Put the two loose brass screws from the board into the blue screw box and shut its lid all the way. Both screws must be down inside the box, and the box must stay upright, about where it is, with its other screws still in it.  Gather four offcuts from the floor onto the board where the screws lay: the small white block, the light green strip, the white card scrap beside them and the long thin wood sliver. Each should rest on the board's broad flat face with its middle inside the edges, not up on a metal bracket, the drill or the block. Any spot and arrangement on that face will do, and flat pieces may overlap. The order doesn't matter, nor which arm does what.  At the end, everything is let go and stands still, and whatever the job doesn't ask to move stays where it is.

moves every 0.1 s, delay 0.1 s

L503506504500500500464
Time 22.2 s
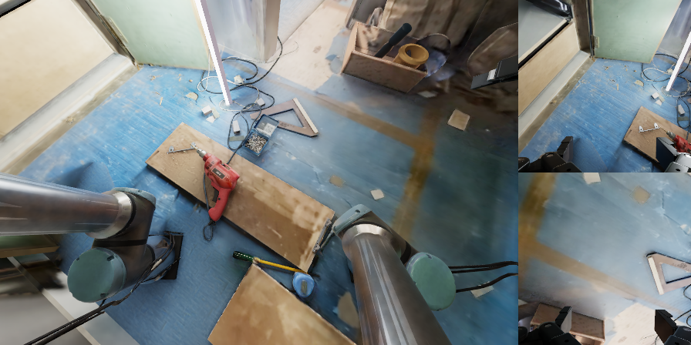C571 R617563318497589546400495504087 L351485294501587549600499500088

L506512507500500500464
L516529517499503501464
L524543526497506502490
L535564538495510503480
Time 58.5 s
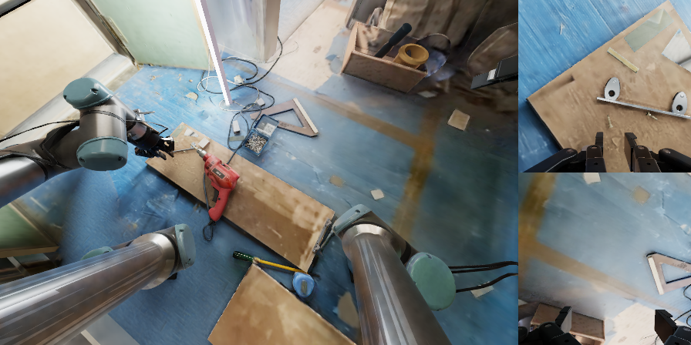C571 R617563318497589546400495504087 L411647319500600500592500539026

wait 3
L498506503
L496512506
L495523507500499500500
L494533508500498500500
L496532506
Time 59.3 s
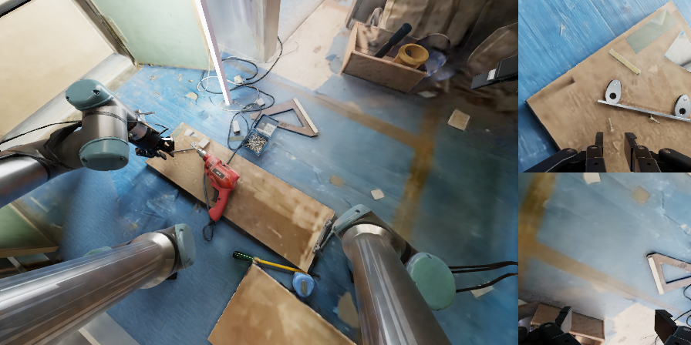C571 R617563318497589546400495504087 L411649320500600500592500539026

L497529504
L499521502
L499514501
L500509501
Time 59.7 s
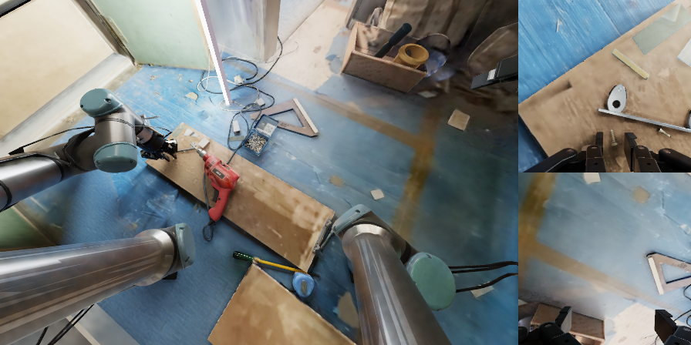C571 R617563318497589546400495504087 L410656321500600500591500540026

L500505500
L500503500
L500502500
L500502500500500500474
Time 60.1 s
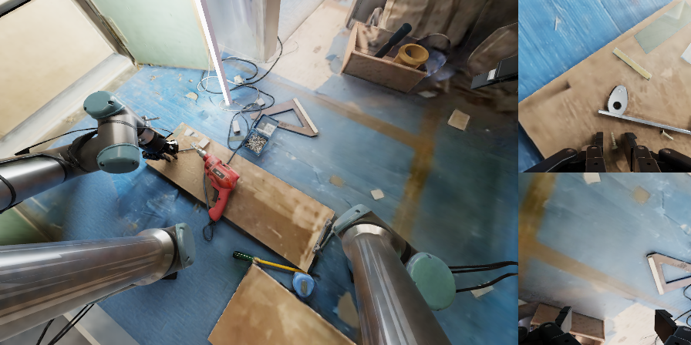C571 R617563318497589546400495504087 L410658321500600500591500541026

L500502500500500500474
L500501500500500500474
hold
L500498499499500500490
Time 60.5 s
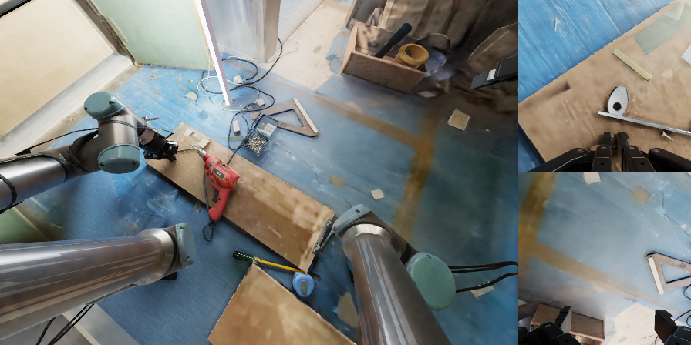C571 R617563318497589546400495504087 L410658322500600500591500541008

L500498499499500500495
L500498499499500500495
L500498500500500500495
L500498500
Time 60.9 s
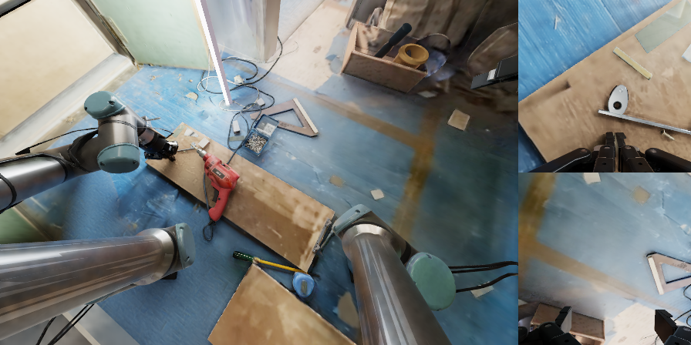C571 R617563318497589546400495504087 L410658321500600499591500541005

L500498500
L500498500
hold
hold
hold
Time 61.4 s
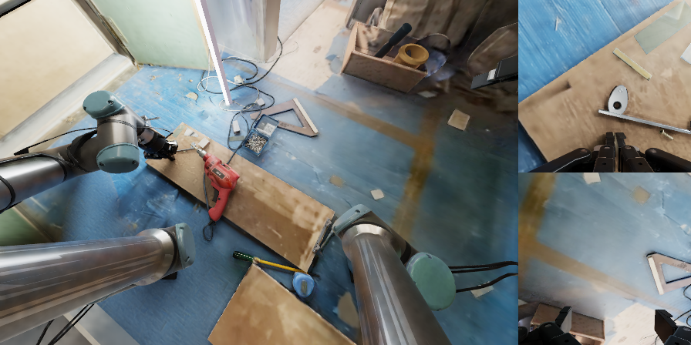C571 R617563318497589546400495504087 L410657321500600500591500541005

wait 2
L500493500
L500485500
L505467502
L509450504
L531451509
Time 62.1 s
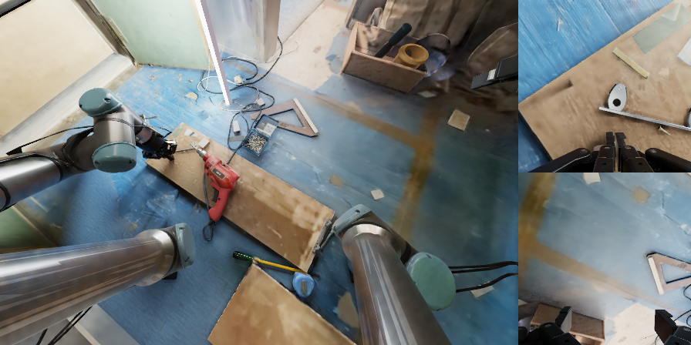C571 R617563318497589546400495504087 L410654321500600500591500541005

L551457513500501500495
L576470518500502500495
L594482522
L607490525500503500495
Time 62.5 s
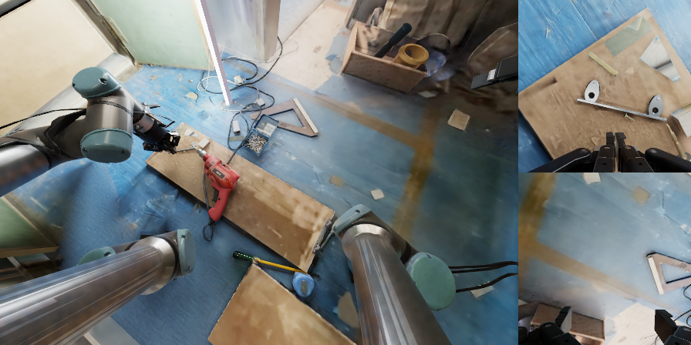C571 R617563318497589546400495504087 L421644324500600500592500540005

L615496526
L619498526
L621500526500502501495
L622500526
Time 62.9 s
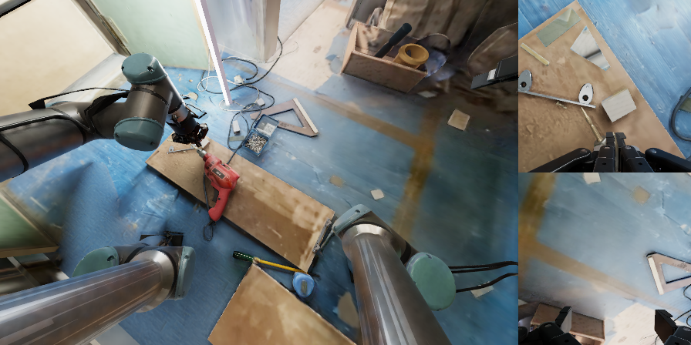C571 R617563318497589546400495504087 L447642331500600500592500538005

L622501526500502501495
L615501525
L609501523500502500495
L593506520
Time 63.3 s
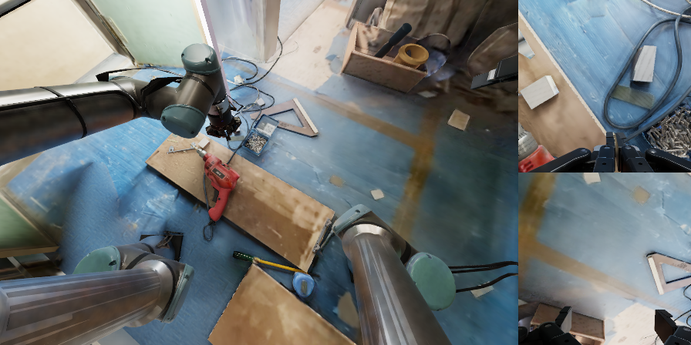C571 R617563318497589546400495504087 L475642337500600500593500537005

L580510517
L557514512500502500495
L538517508
L522514504
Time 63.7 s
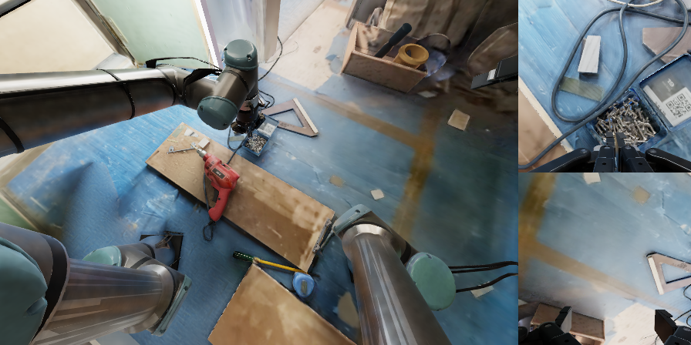C571 R617563318497589546400495504087 L494643342500600500593500536005

L512510502
L507506501
L504503501
L503502501
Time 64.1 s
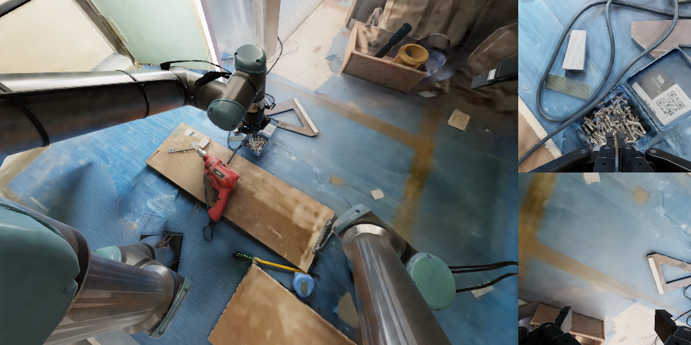C571 R617563318497589546400495504087 L498646342500600499594500535005

L502501501
hold
hold
hold
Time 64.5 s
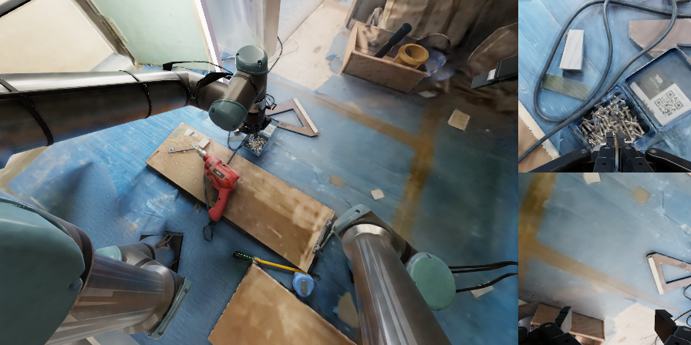C571 R617563318497589546400495504087 L499647342500600500594500535005

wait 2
L502505500
L506511500
L508523501
L509533500
L507533500
L504530499
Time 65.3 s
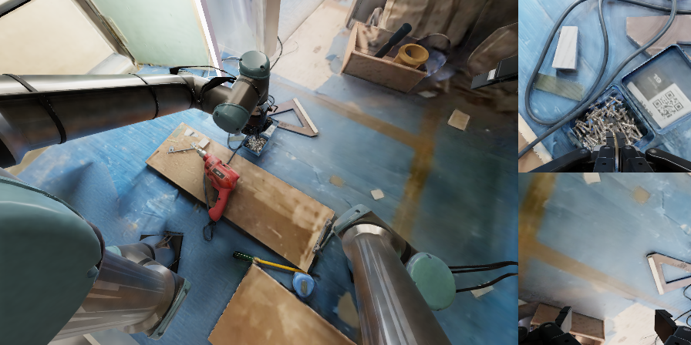C571 R617563318497589546400495504087 L501651343500600500594500535005

L502523499
L501516499
L500510499500500500514
L500506499500500500511
